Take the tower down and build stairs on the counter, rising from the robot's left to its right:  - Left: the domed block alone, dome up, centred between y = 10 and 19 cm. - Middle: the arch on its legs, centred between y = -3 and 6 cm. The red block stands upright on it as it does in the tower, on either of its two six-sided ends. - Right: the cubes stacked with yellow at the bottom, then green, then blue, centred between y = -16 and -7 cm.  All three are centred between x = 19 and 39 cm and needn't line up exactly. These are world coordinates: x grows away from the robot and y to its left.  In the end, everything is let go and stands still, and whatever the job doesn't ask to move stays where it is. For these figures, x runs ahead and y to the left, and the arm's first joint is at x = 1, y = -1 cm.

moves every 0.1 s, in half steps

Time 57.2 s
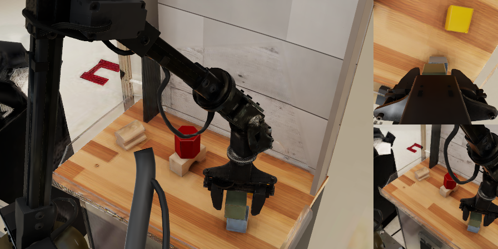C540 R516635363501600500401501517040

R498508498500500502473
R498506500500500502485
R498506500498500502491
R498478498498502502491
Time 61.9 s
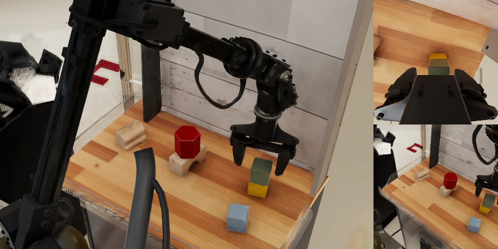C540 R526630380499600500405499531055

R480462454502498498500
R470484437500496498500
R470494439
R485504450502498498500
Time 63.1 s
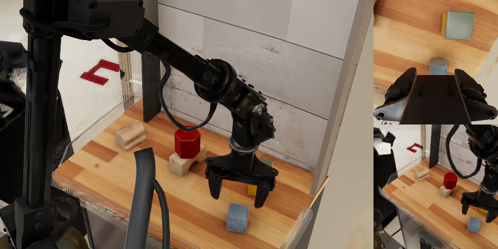C540 R517633365500600500403500525055

R503510488
R501512490
R501508490
R501500492
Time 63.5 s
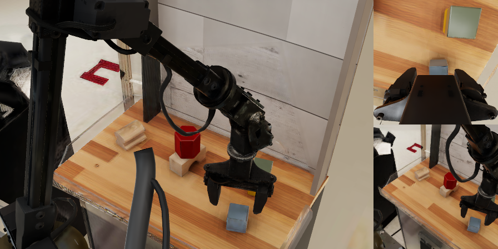C540 R516635364500600500403500524055

R505496492
R505496492
R503496494
R503496494
R502498496
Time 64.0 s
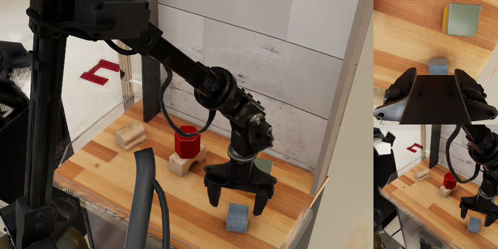C540 R516635363500600500403500524055

hold
hold
hold
R502516498500498500500
R504534496
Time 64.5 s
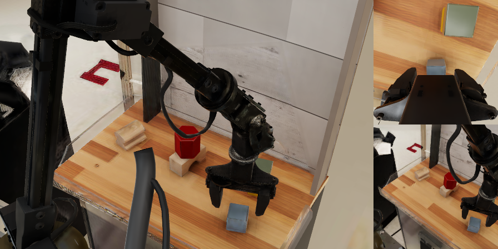C540 R517637363501600501403501523055

R501542494500498502491
R499542494500498504491
R500526498500500502494
R498512500498502502472
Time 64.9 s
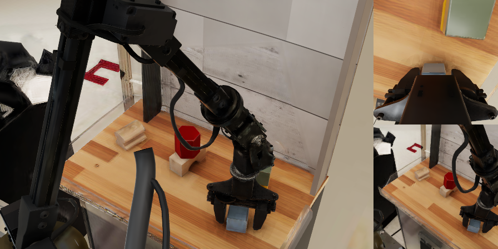C540 R518643362501600500402501521040

R498506500500502502473
R500504500500502502485
R498504502500502500490
R498478500500502500490
R498452500500502502490
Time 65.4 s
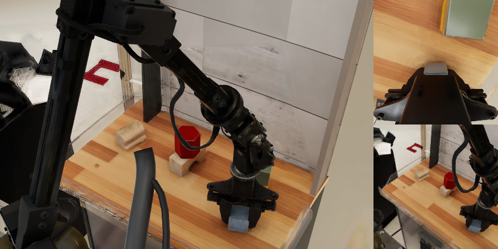C540 R518642362500600500402500521029

R500462500
R502480500
R498494500
R498496500
hold
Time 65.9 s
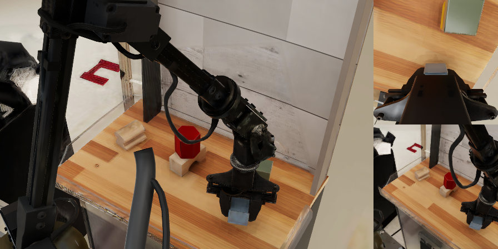C540 R517638362500600500402500521029

hold
hold
hold
hold
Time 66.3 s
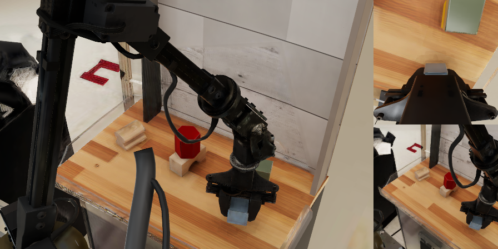C540 R517638362500600500402500521029

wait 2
R502480502
R503458506498502500490
R518438524500504498490
R524432543502504496490
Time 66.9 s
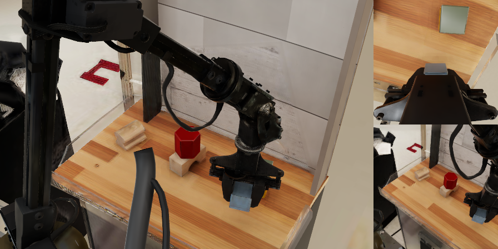C540 R519629364498600499403498526029

R530452557
R530474559500502498490
R523486555
R516508542
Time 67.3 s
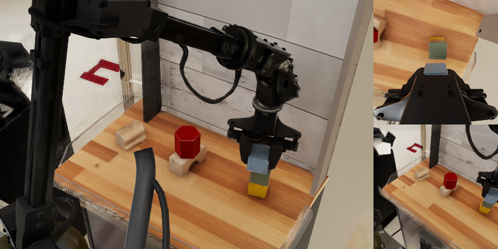C540 R525622374500600501404500529029

R513516533498500500490
R511516529
R508514523
R504510517
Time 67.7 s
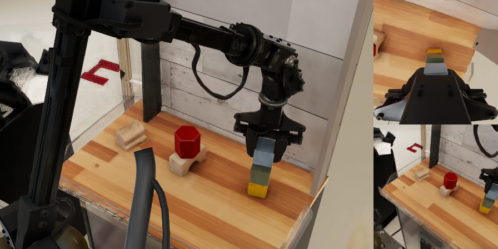C540 R528624379500600501404500529029

R499514508
R497516506
R500518504500500500490
R499522506
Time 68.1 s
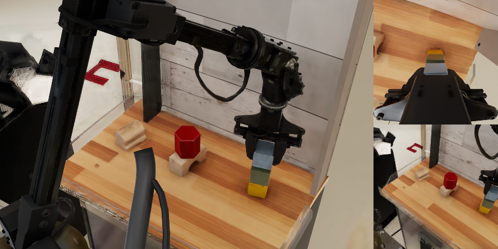C540 R527626379499600500404499530029

R497522506
R499516506
R499510506
R499506506
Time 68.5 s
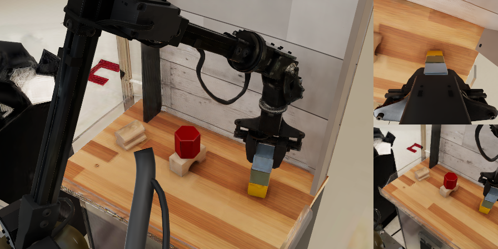C540 R528628379499600500405499530029

R499506506
R499506506
R499506506
R498504504
R500504504
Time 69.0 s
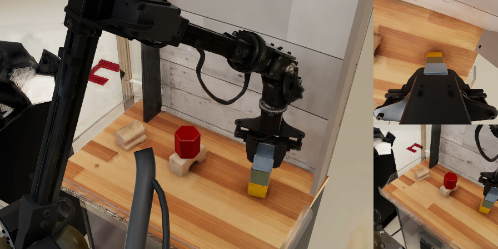C540 R528628379499600501405499530029

R500504502
R498504502
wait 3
R500500500498502502518
R500498500498502500518
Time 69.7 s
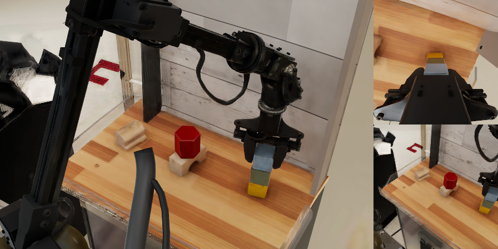C540 R527629380499600500405499530039

R498476500500500500522
R502446498500500498511
R497422488500500500505
R494400481
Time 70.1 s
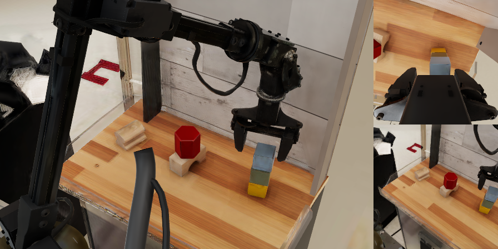C540 R526621379497600499405498530055

R490412477
R491432473
R496462481
R499482490
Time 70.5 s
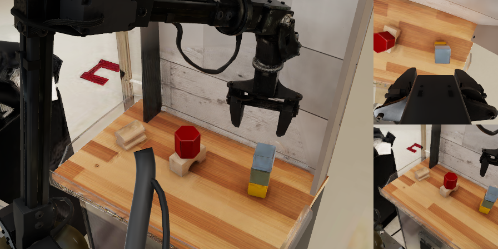C540 R524610378500600502404499529055

R501494490
R501494492
R501494490
R501494490
R501496492
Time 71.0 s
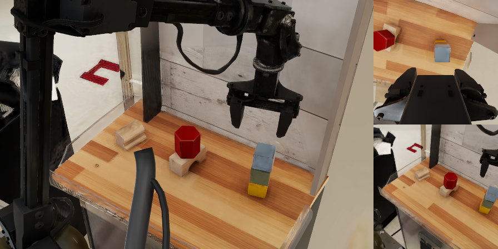C540 R524610378499600501404499529055

R500496496
hold
hold
hold
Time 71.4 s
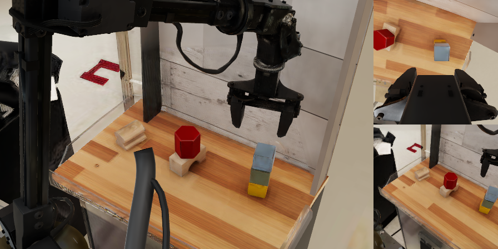C540 R524609377499600501404499529055

hold
hold
hold
hold
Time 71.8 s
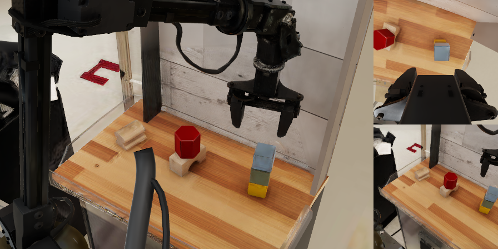C540 R524609377499600501404499529055

hold
hold
hold
hold
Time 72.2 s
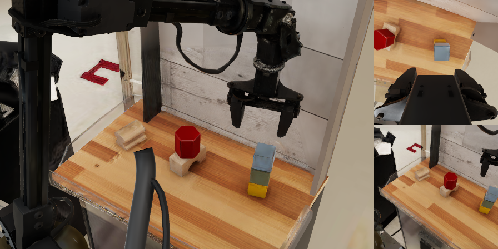C540 R524609377499600501404499529055

hold
hold
hold
hold
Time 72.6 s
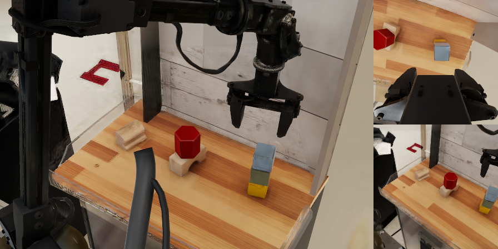C540 R524609377499600501404499529055

done
